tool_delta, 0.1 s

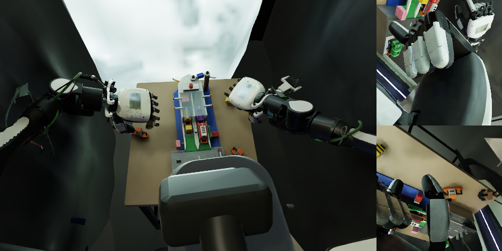R 197 665 443, -23 96 -13, 66 6 -75, 34, tips 43 103 66, 46 44 72, 22 75 5, 35 74 -9, 46 75 -28. L -139 640 366, 14 86 -49, 98 -7 17, 33, tips 39 -103 73, 39 -44 75, 22 -73 14, 35 -74 -2, 50 -73 -16. Camera 765, 1 86 51, 100 -1 0

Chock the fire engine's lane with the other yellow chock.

R505480505504503516506t500500500i500500500 L500498499500500500506t500500500i500499500
